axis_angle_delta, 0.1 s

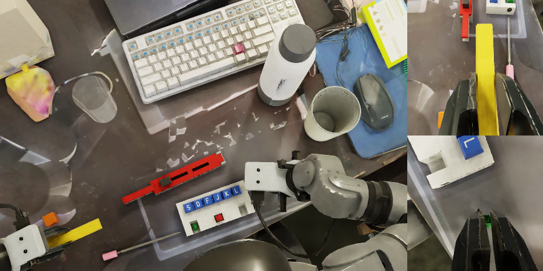R 166 -124 37, 11 31 -94, 94 -34 -1, 6. L 183 249 103, 7 -79 -61, -100 -10 2, 18. Camera 108 26 984, 19 -6 -98, -30 -95 0

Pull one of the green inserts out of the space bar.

right position: 0.1 -0.1 -0.7; rotation: 0.09 0.98 0.16 0.4; gripper: 0.0
left position: 0.0 0.0 0.0; gripper: 0.3
